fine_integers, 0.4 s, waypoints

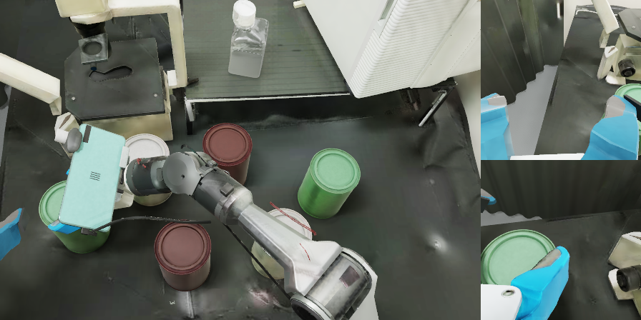R 378 211 159, 19 77 -60, 97 -23 1, 86. L 326 345 191, 85 14 -51, 16 -99 0, 94. Camera 21 -6 923, 46 -13 -88, -15 -99 7
37774,21093,15863,-18883,-15000,-9467,8600,32569,34461,19147,-26557,-2173,-15044,9400

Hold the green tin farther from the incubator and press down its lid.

37758,21146,15865,-18838,-15052,-9337,9395,32574,34463,19164,-26553,-2163,-15042,9400
